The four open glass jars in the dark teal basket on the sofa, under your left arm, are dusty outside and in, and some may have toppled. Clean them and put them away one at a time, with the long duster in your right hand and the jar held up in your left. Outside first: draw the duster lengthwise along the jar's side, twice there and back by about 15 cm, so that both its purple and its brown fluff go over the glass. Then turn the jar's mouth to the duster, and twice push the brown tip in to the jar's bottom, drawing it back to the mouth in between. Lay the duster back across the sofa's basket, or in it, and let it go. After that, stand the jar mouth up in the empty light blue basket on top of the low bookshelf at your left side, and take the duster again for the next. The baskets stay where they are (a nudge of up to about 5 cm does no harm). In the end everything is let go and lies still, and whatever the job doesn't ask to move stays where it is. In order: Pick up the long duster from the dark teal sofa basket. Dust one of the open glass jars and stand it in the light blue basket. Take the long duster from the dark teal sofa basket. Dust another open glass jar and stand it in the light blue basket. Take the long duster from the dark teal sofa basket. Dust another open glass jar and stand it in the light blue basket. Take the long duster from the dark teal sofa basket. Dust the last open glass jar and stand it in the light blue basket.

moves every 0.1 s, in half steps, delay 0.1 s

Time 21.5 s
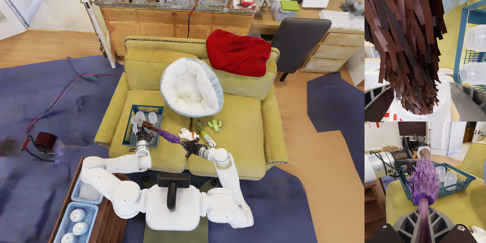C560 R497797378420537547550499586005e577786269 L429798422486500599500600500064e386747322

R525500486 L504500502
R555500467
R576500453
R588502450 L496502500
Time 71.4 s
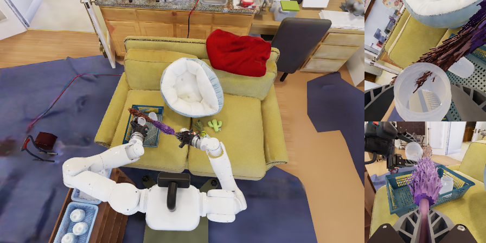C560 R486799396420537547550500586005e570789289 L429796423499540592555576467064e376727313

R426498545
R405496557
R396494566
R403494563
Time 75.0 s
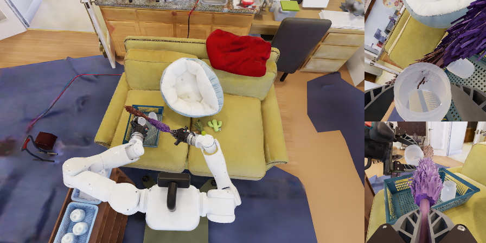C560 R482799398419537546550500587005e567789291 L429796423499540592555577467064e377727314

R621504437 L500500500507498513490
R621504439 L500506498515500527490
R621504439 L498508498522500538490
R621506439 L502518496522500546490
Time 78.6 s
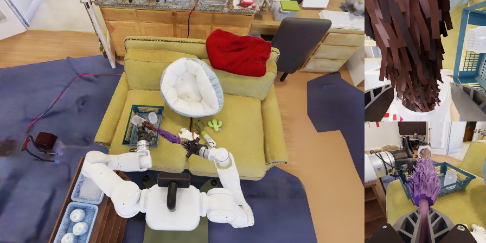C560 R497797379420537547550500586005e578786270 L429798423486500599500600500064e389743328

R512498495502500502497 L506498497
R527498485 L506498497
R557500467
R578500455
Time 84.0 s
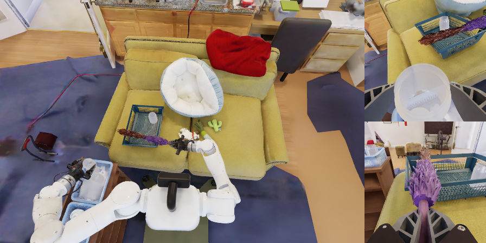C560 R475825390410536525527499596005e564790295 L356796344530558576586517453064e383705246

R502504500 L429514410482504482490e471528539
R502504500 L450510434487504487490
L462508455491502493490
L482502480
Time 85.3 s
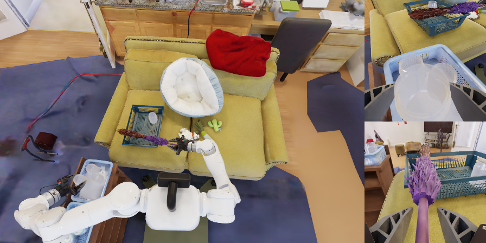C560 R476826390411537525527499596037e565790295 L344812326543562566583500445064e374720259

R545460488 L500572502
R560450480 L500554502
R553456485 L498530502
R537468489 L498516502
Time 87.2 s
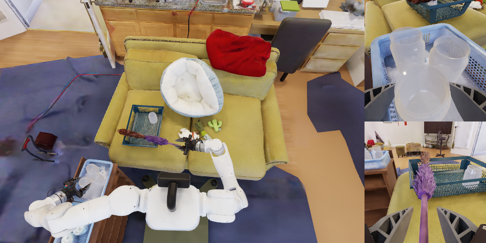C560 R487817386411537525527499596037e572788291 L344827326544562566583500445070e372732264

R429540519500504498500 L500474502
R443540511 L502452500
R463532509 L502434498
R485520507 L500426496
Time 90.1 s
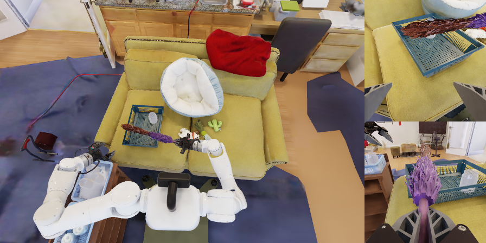C560 R487810386413537532534499594006e573788286 L383803377544563564583499444086e373714265

R628480454498522500495 L595498614
R630486452498522498495 L595502612
R632486452500522498495 L595504614
R630486452500522498496 L593510612502504500500
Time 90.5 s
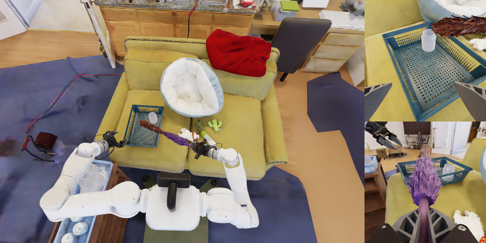C560 R513805378418537544548499588006e582782266 L401805399544563564583499444086e370721280

R630486452498522500496 L591510612
R630486452498522500496e488472415 L589512612
R630486454498524498496e481478425 L589512612
R617484459500522500496 L589514612
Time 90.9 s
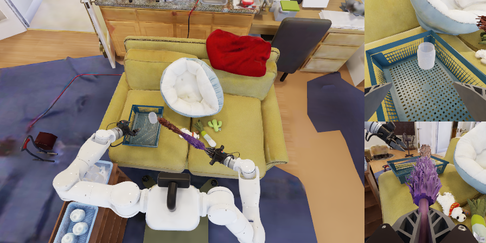C560 R540802369426537556561500579006e583776249 L419808421545562564582500443086e373730301

R603486464500518500496 L589514612e554560602
R578492473498514500496 L577530599e558564589
R556494481500510498496 L566548582502500496500
R525496490 L537554549
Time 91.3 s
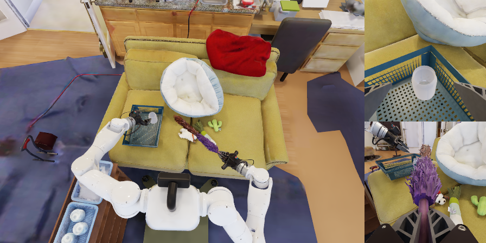C560 R558799363433537565570499572006e581773241 L436813442546562564581500442086e382739320

R508498495 L521542528
L503526512
L502512504
hold
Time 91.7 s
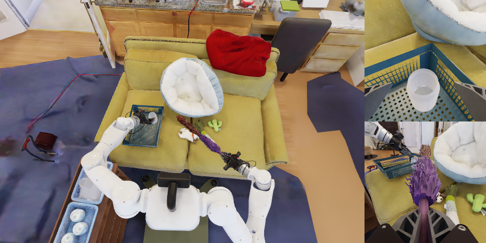C560 R560799362435538566571499571006e580772239 L440819447546562564581500442086e389744327

hold
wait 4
L507516507
L511532515
L522560524
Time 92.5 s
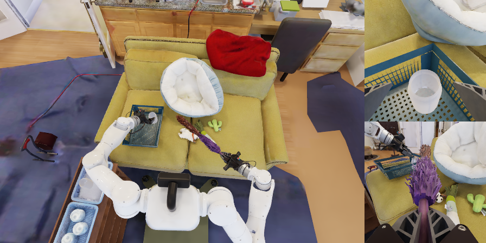C560 R560799362434537566570499571006e580772239 L440821448546561564581500442086e391745329

L527576534
L525568528
L514552521
L503524512
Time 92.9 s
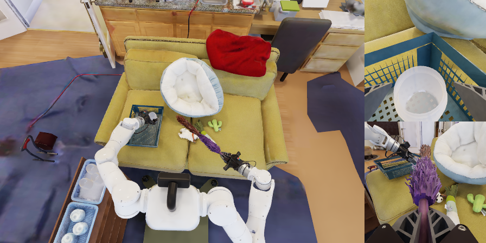C560 R560799362434537566570499571006e580772239 L445833454546561564581500442086e401752335

L500510502
hold
hold
L498500500500500502460
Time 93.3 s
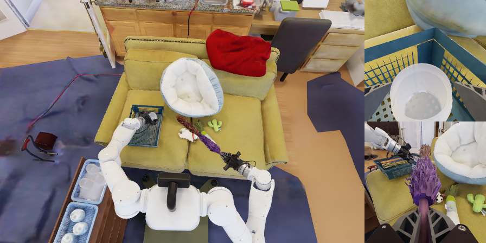C560 R560799362434537566570499571006e580772239 L446836455546561564581500442086e404753337

L498500500500500502460
L498500500500500500460
L498498500500500500460
L498498502500500500460
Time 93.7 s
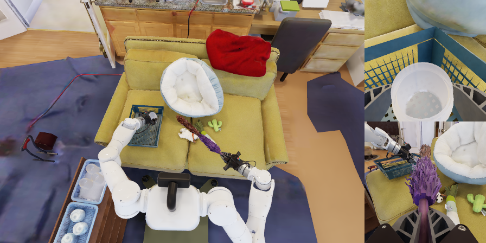C560 R560799362434537566570499571006e580772239 L446836455546562564581500442064e404753337

L500498502500500500460
L500484500
L498468500
R485500509500498500496 L491436491507498509490
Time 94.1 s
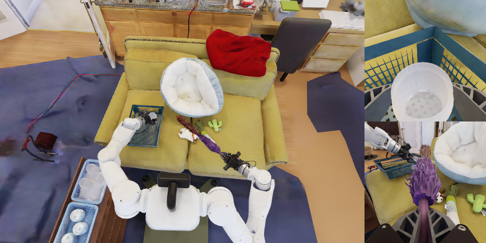C560 R560799362434537566570499571006e580772240 L445835454546562563581500441064e402752336

R467500517500496502496 L486410481514498517490
R433500536500490500496 L484406457523500528490
R410500550500488500496 L477416442528498538490
R387494561502484500496 L477428428528498542490
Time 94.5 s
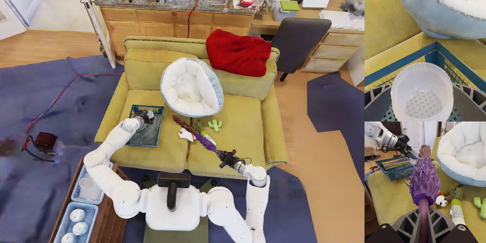C560 R551800366432538563568500573006e582774244 L440820449533562572581521445064e389745327

R377496565502484500496 L477430428530498543490e450480432
R372494568502482500496 L475432430530496541490e460486439
R370494568502482500496 L475436428528496540490
R372494570504484500496 L478444436523498536490
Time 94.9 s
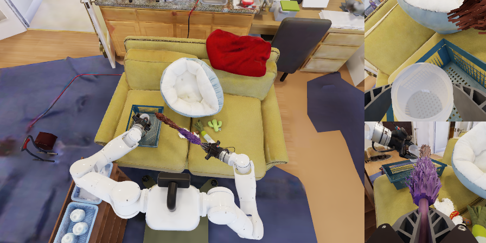C560 R527800379425538555560501580006e584779260 L433807435511552585570556456064e379740315

R372494570504484500496 L483450443521498532490
R385492559502486500496 L486464459516498525490
R396492548502490500496 L493476470509498515490
R414494530 L495488486505498508490
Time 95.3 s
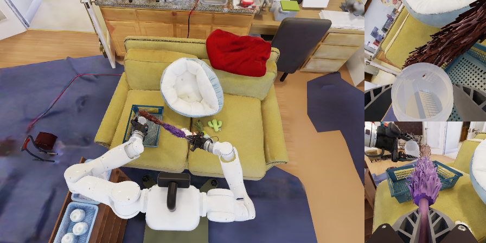C560 R503800391421537548552500586006e579785279 L429798425500541591557575466064e376737309

R427496517 L500492496
R445498509 L500494500
R454498506 L500494500
R474498502 L500494502
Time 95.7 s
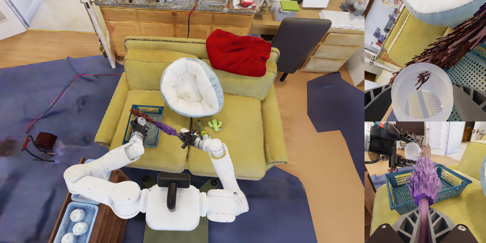C560 R490799394420537547551500586006e573788286 L429798424498541591556576467064e375737308

R488498501 L502494502
R496498500 L502494502
L502494502
L502494502
L502494502
L502494502
L502494500
L502496500
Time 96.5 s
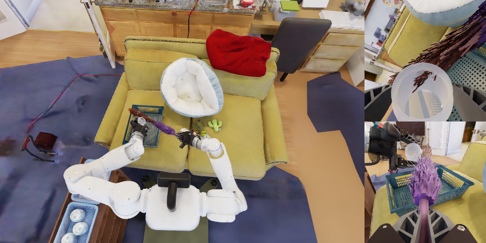C560 R488799395420537547551500586005e572788287 L429798424498540592556576467064e375737308

hold
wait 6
R487500507
R473500517
R447500533
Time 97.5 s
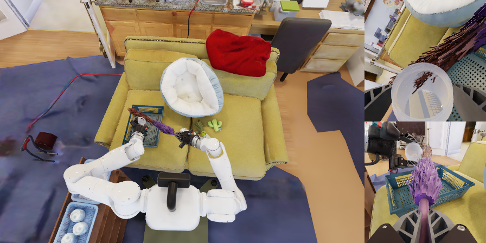C560 R486799396420537547551499586005e570789289 L429797424498540592556577468064e375737308

R426498545
R407496557
R398496566
R403496563
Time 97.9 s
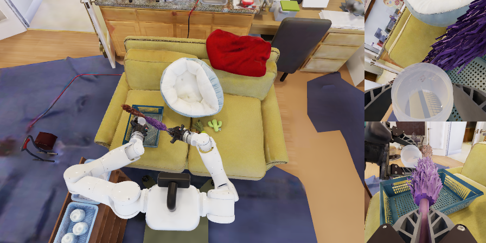C560 R470800405420537547550500586005e561789299 L429797424498540592556577468064e375737308

R413494558
R437494540
R458496526
R492498505
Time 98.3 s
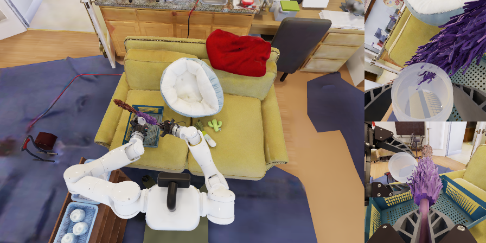C560 R456800415420537547551500586005e550787310 L429797424498540592556577468064e375737308

R517496488
R551498467
R572500451
R593502439
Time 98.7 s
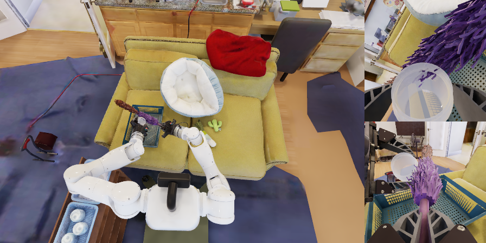C560 R461799412420537547550499586005e553788307 L429797424498540592556577468064e375737308

R604502434
R601504439
R591504445
R567504464
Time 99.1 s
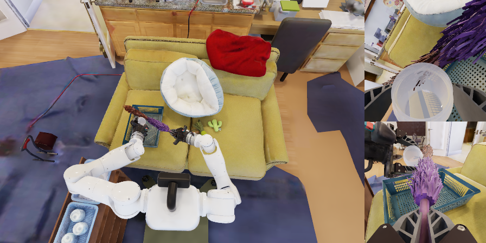C560 R480799399420537547550499587005e566790294 L429797424498540592556577468064e375737308

R546504476
R510502497
R485502511
R451500533
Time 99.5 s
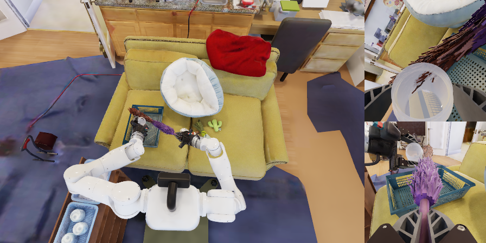C560 R486799396420537547550500586005e570789289 L429797424498540592556577468064e375737308

R428498547
R407496561
R398496568
R403496563
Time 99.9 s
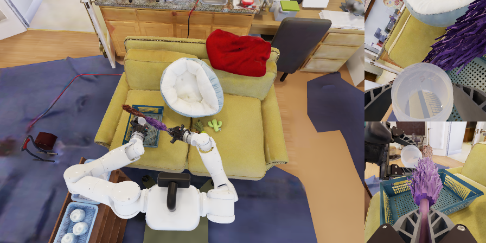C560 R470800405420537547550500586005e560790299 L429797424498540592556577468064e375737308

R415496556
R437496540
R456494526
R492496505
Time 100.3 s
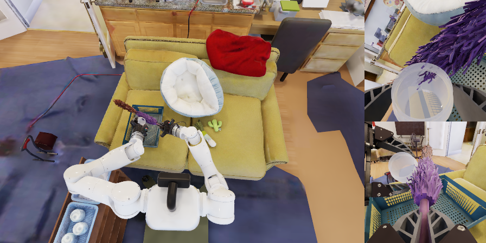C560 R456800415420538547551500586005e549788310 L429797424498540592556577468064e375737308

R517496488
R553498465
R576500451
R597504439
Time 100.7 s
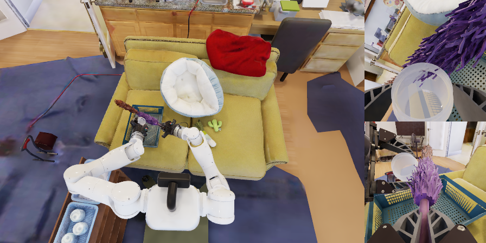C560 R461799411420537547550499586005e553788306 L429797424498540592556577468064e375737308

R608504434
R616504431
R616504431
R619504435 L500500500505500506490
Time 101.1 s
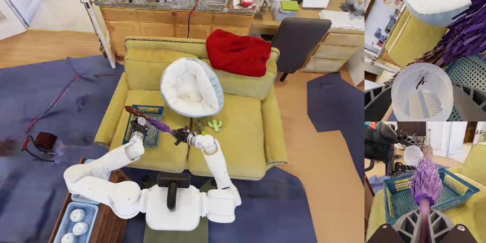C560 R482799398419537547550499587005e567789291 L429797424498540592556577468064e376737308

R621506437 L498500500507500513490
R621506439 L498506498515500527490
R621506439 L496506500522500538490
R623506438 L502514496522500544490
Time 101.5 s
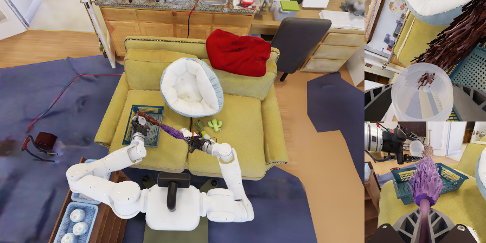C560 R505798385419536546550499587005e579785274 L429796425493530595544586476064e377740310

R623506440 L500516496524500548490
R586502430 L502516496524500546490
R551498419e494476410 L499518494522498544490
R517496428e483486427 L500514496515500531490
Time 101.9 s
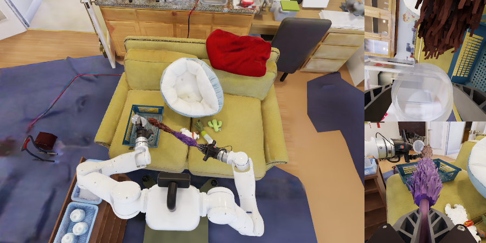C560 R524798371419536547550499587005e585778259 L429796425487508599513599494064e382748316

R510498453 L498514496508500521490
R504500478 L494506499505498512490
R503500494 L498506498
R504500502 L496504498
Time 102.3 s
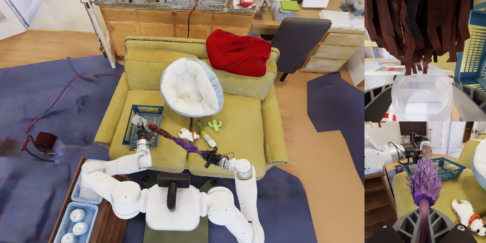C560 R525798362419537546550500587005e583776249 L429797424486500599501600500064e385752318

R504500504 L496502498
R504500504 L496502498
R504500504 L496502498
R504500504 L496502498
R504500504 L496502500
R504500502 L496500500
R504500502
hold
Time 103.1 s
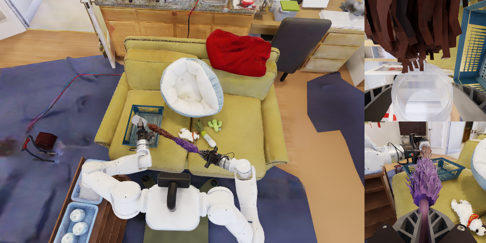C560 R525797363420537547550500586005e583777249 L429798424486500599500600500064e385752318

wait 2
R486500505
R473498509
R444496523
R425496539
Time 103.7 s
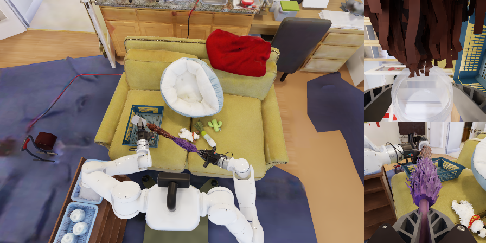C560 R522798364420538547551500586005e582778251 L429798424486500599500600500064e385752318

R412492546
R410492548
R420492544
R427494539
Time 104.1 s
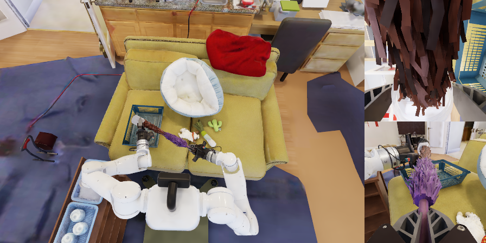C560 R506798373420538547551500586005e580783262 L429797424486500599500600500064e385752318

R446494529
R462494520
R483496510
R492498505
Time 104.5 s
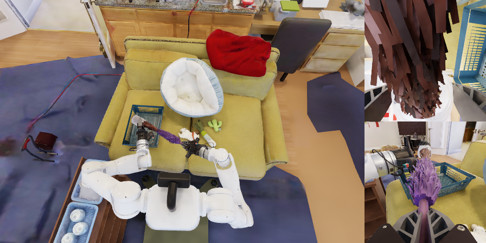C560 R497797378420537547551500586005e577786269 L428798424486500599500600500064e385752318

R512498495 L504500500
R527498485 L504500500
R557500467
R578502453
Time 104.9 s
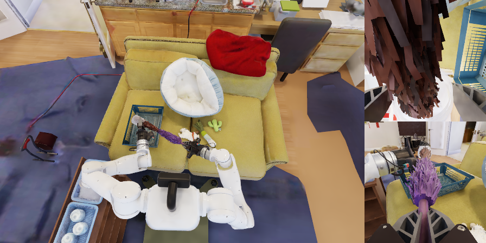C560 R501797376420537547550500586005e578785266 L429797424486500599500600500064e385752318

R588502450
R588504450
R569504462
R548506474
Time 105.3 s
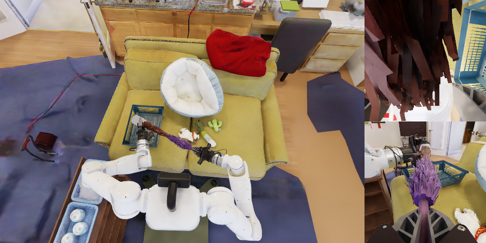C560 R517797367420536547550499586005e582779255 L429797424486500599500600500064e385752318

R511504491
R485504507
R456500524e487522531
R437496534
